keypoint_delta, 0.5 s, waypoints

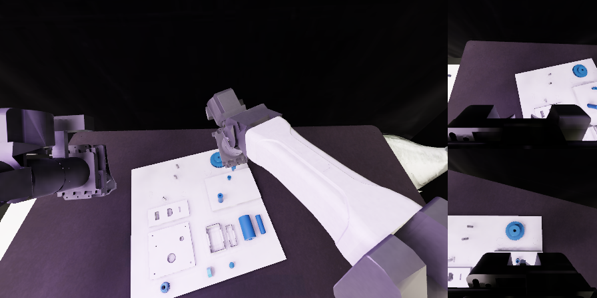R 13 474 283, -12 88 45, 96 -1 28, 9. L -284 399 183, -4 82 57, 100 1 6, 33. Camera 565, -2 81 58, 100 3 0

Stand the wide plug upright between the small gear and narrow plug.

R417481300508499506490499501 L500500500496500500505500500
